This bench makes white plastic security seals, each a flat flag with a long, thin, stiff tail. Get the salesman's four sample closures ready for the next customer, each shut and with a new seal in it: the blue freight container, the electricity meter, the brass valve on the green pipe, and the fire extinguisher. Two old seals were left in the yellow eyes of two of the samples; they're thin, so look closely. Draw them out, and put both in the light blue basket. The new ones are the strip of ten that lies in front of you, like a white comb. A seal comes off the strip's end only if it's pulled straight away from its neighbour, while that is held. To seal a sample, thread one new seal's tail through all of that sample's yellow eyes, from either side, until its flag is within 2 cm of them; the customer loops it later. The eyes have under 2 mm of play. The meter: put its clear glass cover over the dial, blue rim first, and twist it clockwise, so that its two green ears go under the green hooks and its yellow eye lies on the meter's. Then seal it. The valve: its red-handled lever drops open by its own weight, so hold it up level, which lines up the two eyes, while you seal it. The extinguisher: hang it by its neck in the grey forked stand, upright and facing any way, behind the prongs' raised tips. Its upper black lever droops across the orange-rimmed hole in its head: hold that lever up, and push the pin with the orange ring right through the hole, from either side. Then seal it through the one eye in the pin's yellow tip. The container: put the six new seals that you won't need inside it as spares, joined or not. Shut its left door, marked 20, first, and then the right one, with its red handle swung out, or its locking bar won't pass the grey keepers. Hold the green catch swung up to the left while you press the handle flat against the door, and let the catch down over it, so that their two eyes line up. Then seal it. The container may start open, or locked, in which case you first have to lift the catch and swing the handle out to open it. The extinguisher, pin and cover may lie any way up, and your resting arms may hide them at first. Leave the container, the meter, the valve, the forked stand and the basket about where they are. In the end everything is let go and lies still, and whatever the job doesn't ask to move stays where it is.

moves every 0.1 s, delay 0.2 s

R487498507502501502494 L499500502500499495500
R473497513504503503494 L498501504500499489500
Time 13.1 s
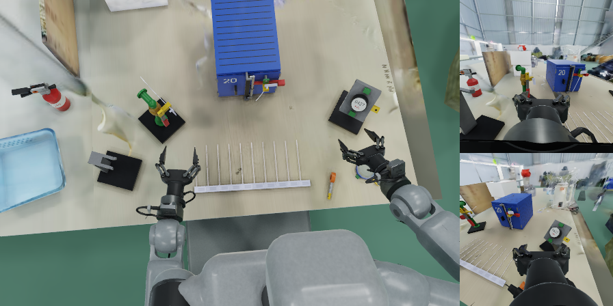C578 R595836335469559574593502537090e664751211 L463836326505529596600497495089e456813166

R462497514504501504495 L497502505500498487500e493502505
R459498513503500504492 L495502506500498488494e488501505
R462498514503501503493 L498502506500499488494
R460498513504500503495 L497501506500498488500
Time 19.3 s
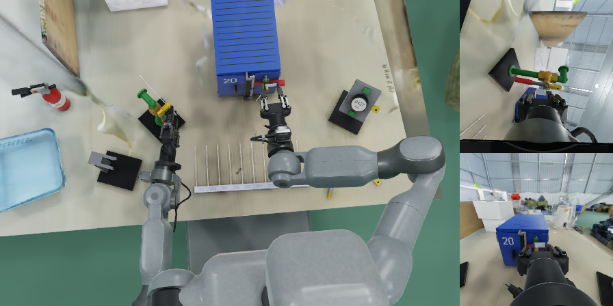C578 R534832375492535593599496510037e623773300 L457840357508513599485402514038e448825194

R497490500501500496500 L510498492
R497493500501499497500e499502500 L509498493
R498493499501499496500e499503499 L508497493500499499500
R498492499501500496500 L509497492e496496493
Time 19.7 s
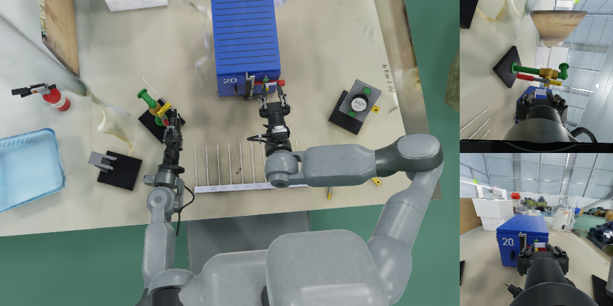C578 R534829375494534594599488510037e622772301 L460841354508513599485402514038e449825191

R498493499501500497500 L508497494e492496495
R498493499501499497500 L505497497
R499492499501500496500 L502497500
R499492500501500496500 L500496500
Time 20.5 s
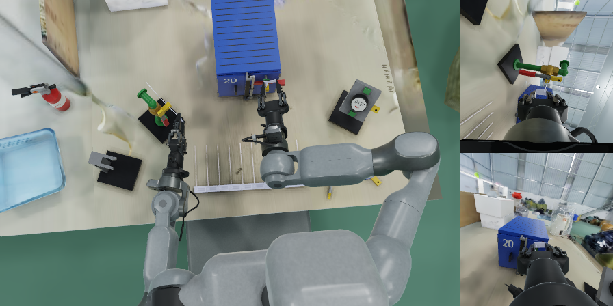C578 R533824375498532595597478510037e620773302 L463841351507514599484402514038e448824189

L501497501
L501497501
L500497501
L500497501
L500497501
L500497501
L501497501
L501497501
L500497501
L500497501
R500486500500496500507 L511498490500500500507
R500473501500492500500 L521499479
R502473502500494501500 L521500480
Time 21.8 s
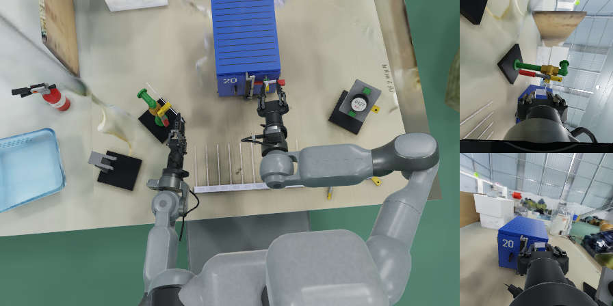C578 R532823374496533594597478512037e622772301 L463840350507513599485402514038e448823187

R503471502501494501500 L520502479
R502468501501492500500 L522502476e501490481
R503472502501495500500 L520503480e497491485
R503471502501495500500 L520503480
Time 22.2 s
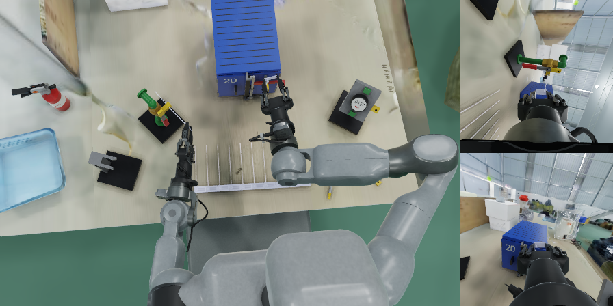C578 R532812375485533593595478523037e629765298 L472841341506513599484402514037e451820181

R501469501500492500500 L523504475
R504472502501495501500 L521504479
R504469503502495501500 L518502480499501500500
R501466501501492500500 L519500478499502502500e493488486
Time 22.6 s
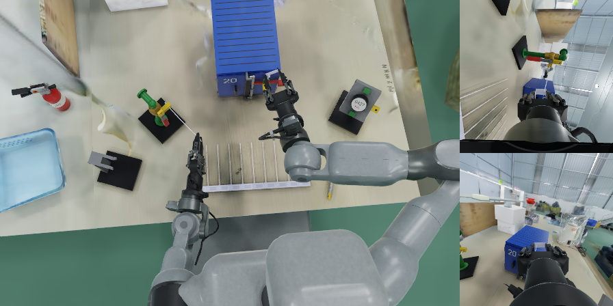C578 R532800375476532592592478532037e638757293 L480841332507513599485402514037e451816174

R503471503501495500500 L514500483e491491491
R498480498501497505500 L500488493498505507500
R488487490499496510500 L488478497497508513500
R481491485498497515500 L481467500498510515500
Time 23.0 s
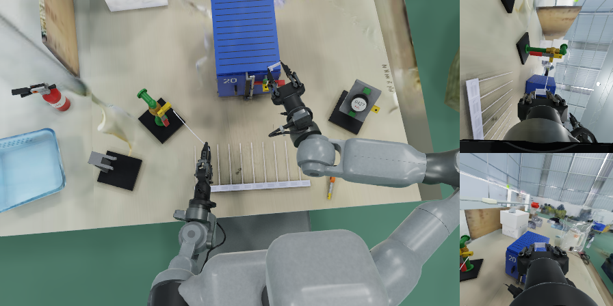C578 R531791374467531589590482539037e642754289 L483840327512517598493402518037e444811171

R477497482498498517500 L480467500497510515500
R471507480498497514500 L475470502496506512500
R467512480499496512500 L473473503496503508500
R474511485499497508500 L480482503497502505500
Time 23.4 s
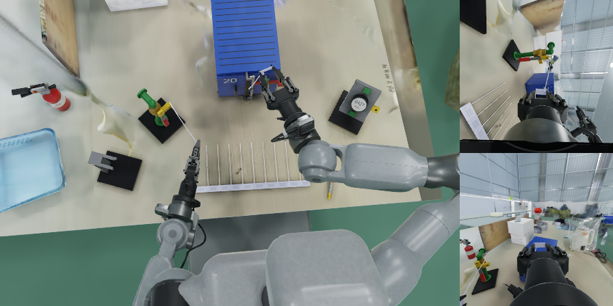C578 R523789368460525588591500542037e642756289 L475830327518524595511403522037e431806172

R475516486499497507500 L478485504496499503500
R472515487500497508500 L473487504495497502500
R469520485499496507500 L471484505496497502500
R470519486499496508500 L470486506495496501500
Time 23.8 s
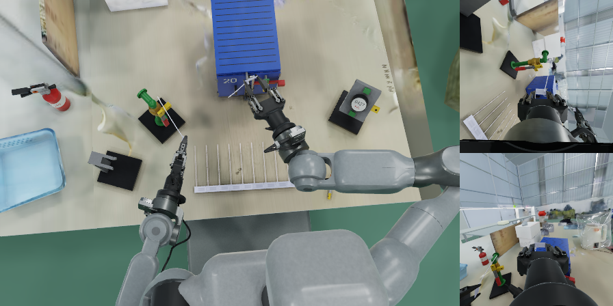C578 R511794362452518586588512546037e636764293 L464823329516532593516406530037e423802175

R471519488498495509500 L467487507494495500500
R472521488498495509500 L465485508494494500500e497505510
R474520490499496509500 L464486508494493499500e498507511
R474522489498496510500 L464487508495492498500
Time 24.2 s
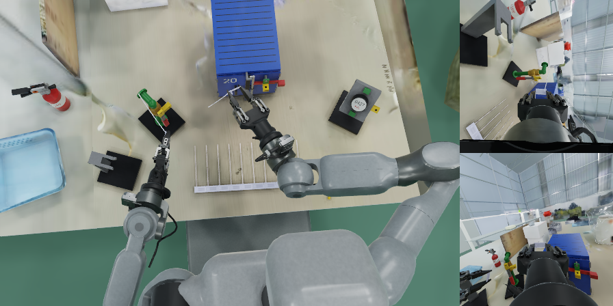C578 R502798358446513583583523550037e631771295 L453819331511540591514409539037e420801177

R474522489498496510500 L463488508494492499500
R483516492498498506500 L475493505496494499500
R481518492498498507500 L474493505496494499500
R475520490499497511500e483536491 L468497503493492498500
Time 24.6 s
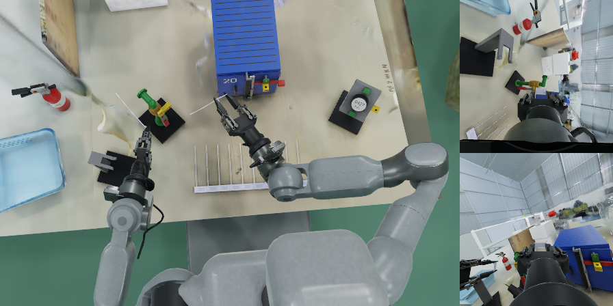C578 R492805355441506580577535554037e624781295 L440815334503548588506412547037e417802183

R472526488499497510500e481544486 L462492505494490499500
R474529488498498511500 L465495503494490499500
R472526488498498512500 L465497501493490499500
R471527488498497511500e476541480 L465498500493491500500
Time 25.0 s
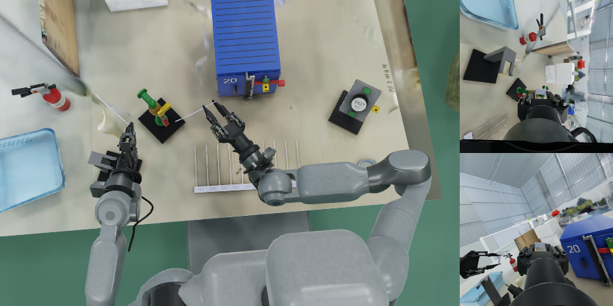C578 R482813351438497578568547556037e618794291 L426813335493556582497417556037e413801189

R481517491499498506500e487534478 L464499498492490500500
R496510498 L462502496491488500500e489496518
L469500497493490500500e491496515
Re502514484 L470503494493490501500
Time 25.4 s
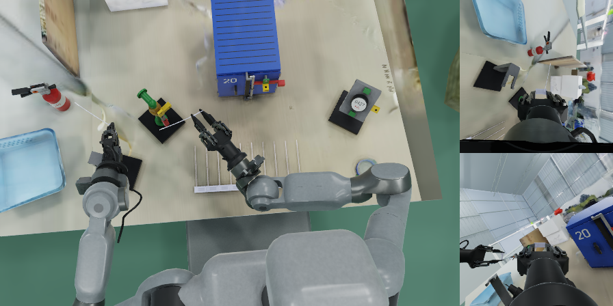C578 R476819348437493577563553557037e613804286 L414814333483565574489424564037e408799194

Re502517479 L467507490491489501500
R502503501 L472506492492491501500
R501502500 L472507491492491501500e483478507
Re501510487 L469511488490490501500e481474507
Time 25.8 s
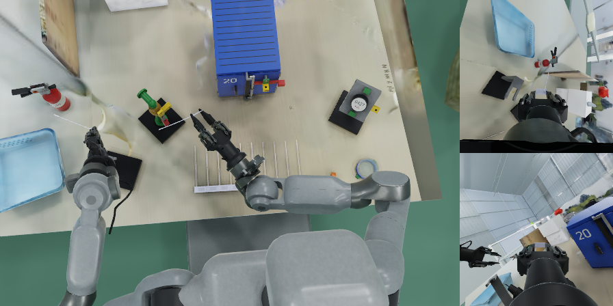C578 R476819348437493577563553557037e613808280 L401815330471572563480431570037e403793199

Re501512484 L474511489491492501500
L474512490492493501500
L470514488490494501500
L473512490491495501500e487475504
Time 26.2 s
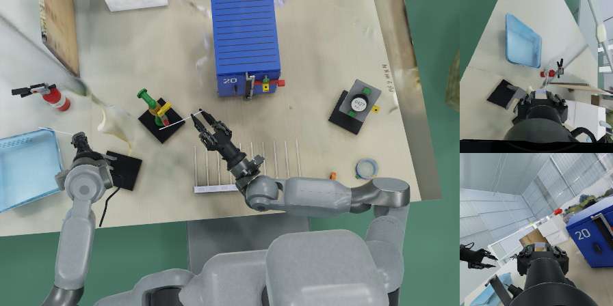C578 R476819348437493577563553557037e614811277 L392819326465578552474439575037e397786202

Re500509487 L474513490491497500500e487473503
Re500511485 L470517488489498501500
R502502501 L473515489491498500500
L475517489491501499500
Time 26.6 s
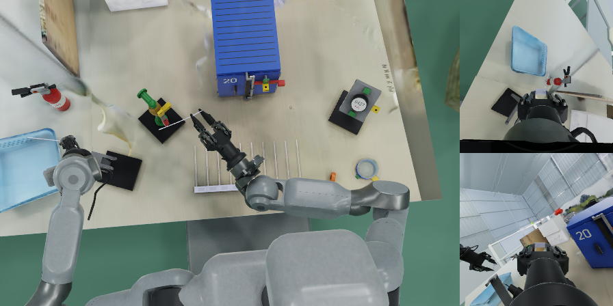C578 R476819348436493577563553557037e614813275 L379825322462584538471450582037e393777204

L472519489489503499500e490475505
Re499506491 L474517490490502499500e490472506
Re499508489 L473518489490504500500
L473523488488506498500
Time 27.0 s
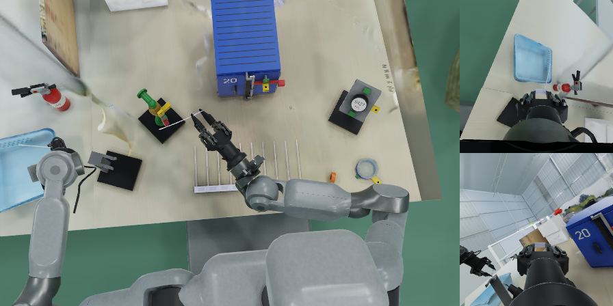C578 R476819348436493577563553557037e613814272 L370831319465589529475461589037e390769206

L474520489489505498500
L471518491490505499500
L472522490489507498500
Re499505492 L472519488490506499500e501510513
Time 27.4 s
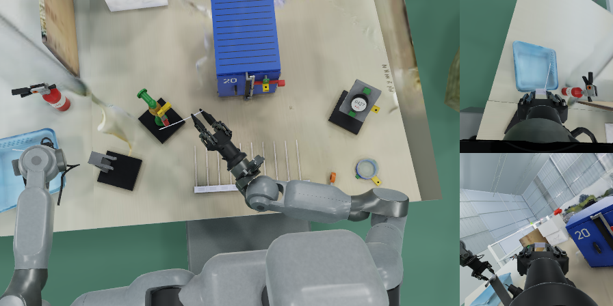C578 R476819348437493577563553557037e613816270 L363838316470593520482474595037e388764210

Re499506491 L475521490491506498500e506535512
L479527493491506497500
L482521495493503498500
L489523497496502498500
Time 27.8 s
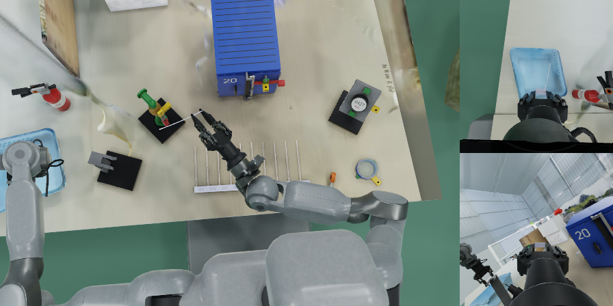C578 R476819348437493577563553557037e613817269 L352847312473596509493488599037e388767215

L492526498497502499500
L495528496497501499500
Re499504494 L498523498e502505506
Re499504493 L499517499e500501504
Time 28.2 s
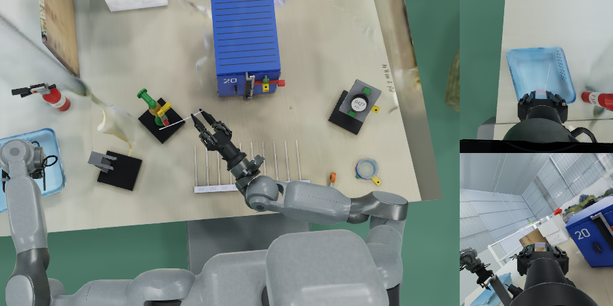C578 R476819348437493577563553557037e613817268 L349856311475597505496493600037e390774220

L500514498
L500512498
L501511499
L500510498
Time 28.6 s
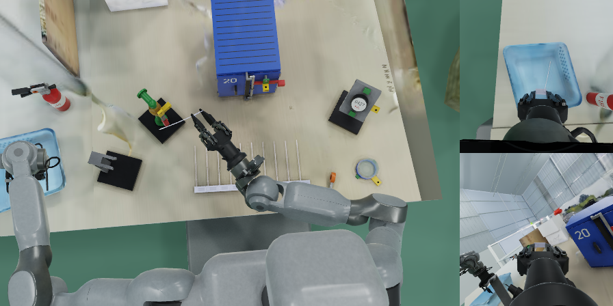C578 R476819348437493577563553557037e613818267 L349861311475597506496493600037e390775221

L500510498
L500510499
L501510499
L501506499e499498502
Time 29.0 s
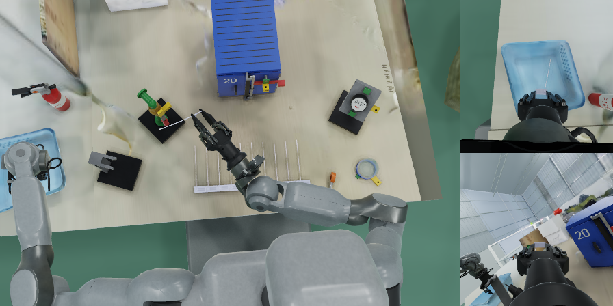C578 R476819348437493577563553557037e613818267 L348864311475597505495493600037e391776221

Re499503496 L501502499e498496501
Re499503496
hold
hold
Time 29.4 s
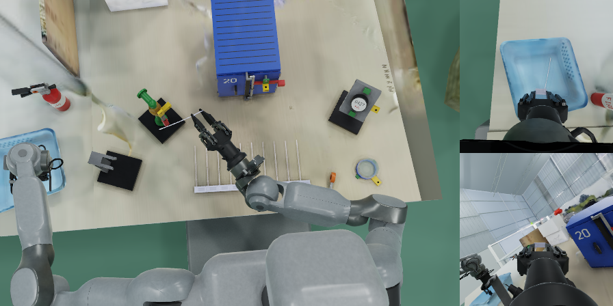C578 R476819348437493577563553557037e612818266 L349866311475597505495494600037e391776222

hold
L500500499500500500518
L500500499500500500518
L500501499499500500513
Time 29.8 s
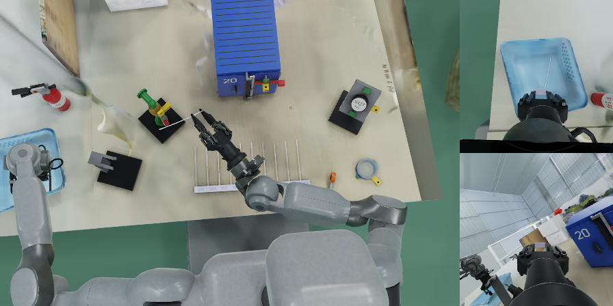C578 R476819348437493577563553557037e612819266 L349866311475597505495493600041e391776222

hold
hold
hold
hold
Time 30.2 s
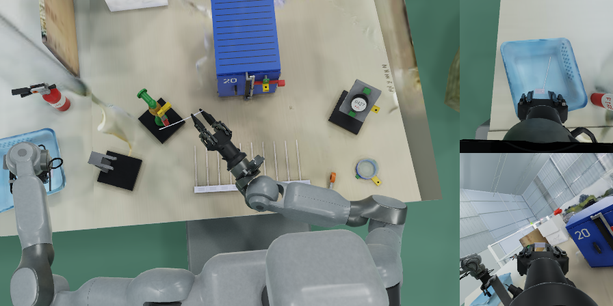C578 R476819348437493577563553557037e612819266 L349866311475597505495494600054e390776222

L503479499
L505456499
L505443504502500501500
L509447505503500501500
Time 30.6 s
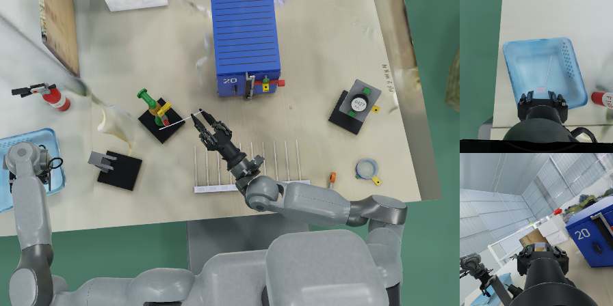C578 R476819348437493577563553557037e612819266 L350855310475597504495495600054e389771220

L517457514506500503500
L521462524509499505500
L527475528510499504500
L525482527511499503500
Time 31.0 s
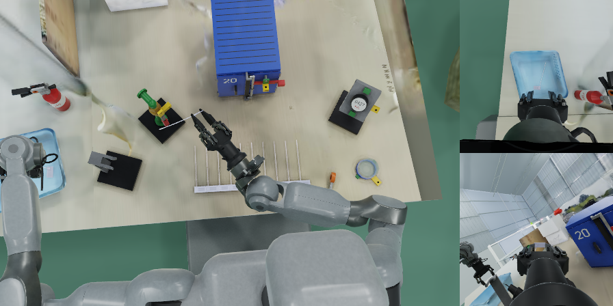C578 R476819348437493577563553557037e612819266 L355840315471595511493487599054e387764217

L523486525510499503500
L525486523510498502495
L530487523511498500495
L530489519510499500495
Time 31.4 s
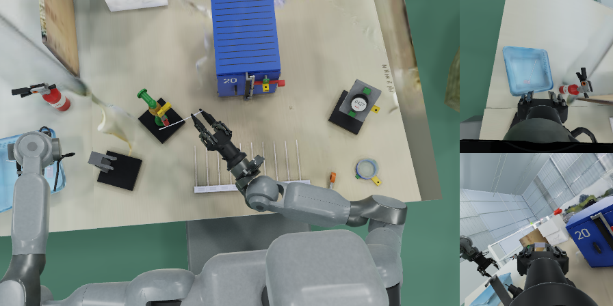C578 R476819348437493577563553557037e612819266 L364833326467591523490472595053e387763217

L531490516510499499495
L533490515511499497500e503511493
L532490513510499497500e505520493
L534492512511499495500
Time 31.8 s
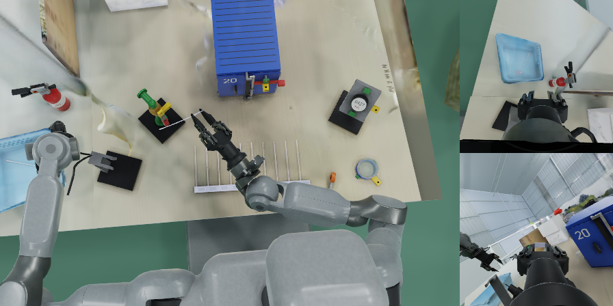C578 R476819348437493577563553557037e612819266 L375829333468587536487458590047e387764215

L536492511511499494500
L535493509510499494500e511533493
L537494508510499494495e516542492
L539493507511499493495
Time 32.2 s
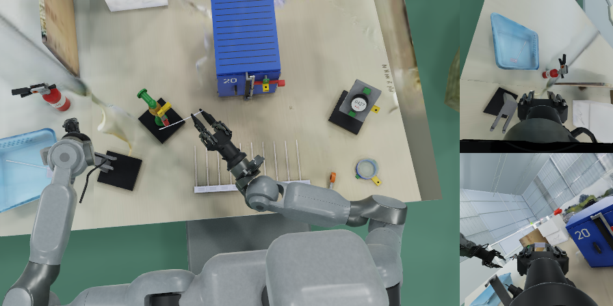C578 R476819348437493577563553557037e612819266 L388826338473583548482446582046e390773212

L537492506511500494500
L536493504510501493500e519535491
L538494503509501493500e523539492
L537494502509500493500
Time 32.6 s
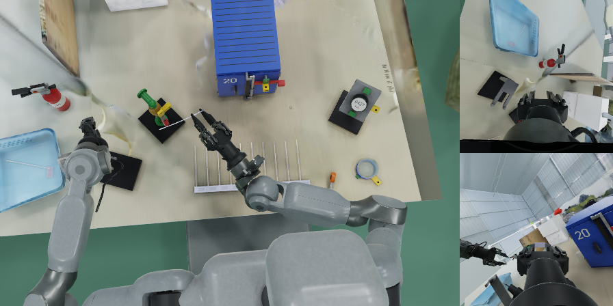C578 R476819348437493577563553557037e612819266 L403823340480578560475437574042e396787209

L537493500509501492495
L537494498509502492495
L538494498509502492500e529532488
L539495497508503492500e533533488
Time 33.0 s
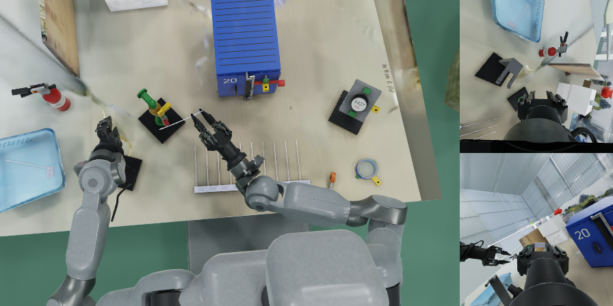C578 R476819348437493577563553557037e612819266 L417821341488571569469431565038e406799205

L538495496508503492500
L536494495508502492500
L537496494508502491495
L538496495508502491495
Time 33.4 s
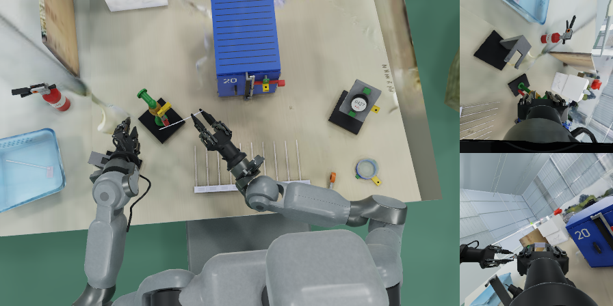C578 R476819348437493577563553557037e612819266 L432820340499563577463428559038e417810200

L538498495507502492500e534519486
L539498495506501491495e535518487
L539499496506500490500
L535499496506500491500
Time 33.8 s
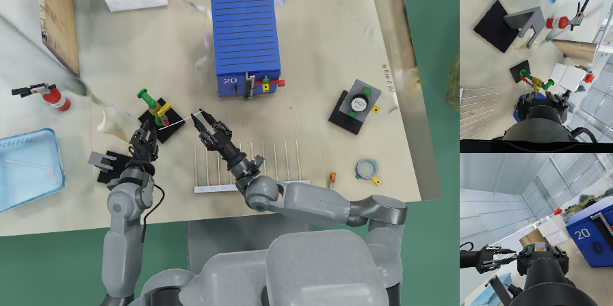C578 R476819348437493577563553557037e612819266 L447819338508555583455427552032e429817194

L523500497503501494500
L518500497502500495500
L518499499503500495500
L519501498502500495500
